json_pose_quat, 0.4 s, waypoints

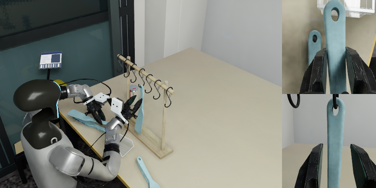R 415 2 248, 90 12 42, 13 -99 0, 31. L 304 132 95, 10 -66 -74, -94 -31 15, 20. Camera -218 -757 957, 54 62 -57, 76 -65 0
{"right": {"position": [0.415, 0.002, 0.248], "rotation": [0.056, -0.536, -0.037, -0.841], "gripper": 0.031}, "left": {"position": [0.304, 0.132, 0.095], "rotation": [0.262, 0.772, -0.525, 0.243], "gripper": 0.020}}

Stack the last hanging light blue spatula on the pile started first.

{"right": {"position": [0.432, 0.004, 0.250], "rotation": [0.039, -0.534, -0.030, -0.844], "gripper": 0.033}, "left": {"position": [0.298, 0.139, 0.070], "rotation": [0.255, 0.765, -0.550, 0.218], "gripper": 0.000}}
